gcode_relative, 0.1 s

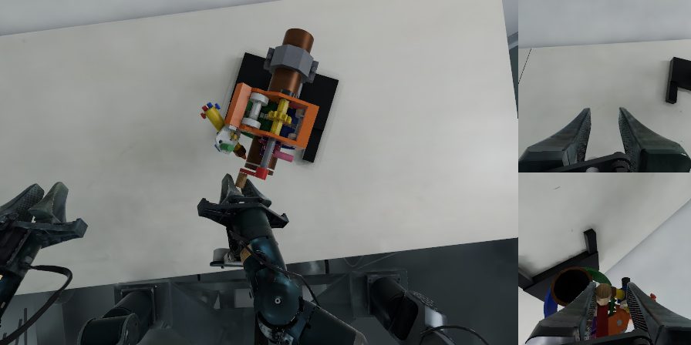R 286 29 219, 70 27 -66, 26 77 58, 36. L 291 316 292, 74 3 -67, 4 -100 -1, 34. Camera 296 -17 696, 2 1 -100, -5 -100 -1

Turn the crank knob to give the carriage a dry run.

T1 G91 G1 X-3.7 Y-0.1 Z2.0
T2 G91 G1 X0.0 Y0.0 Z0.0 A0.0 B0.0 C0.0 S34.4
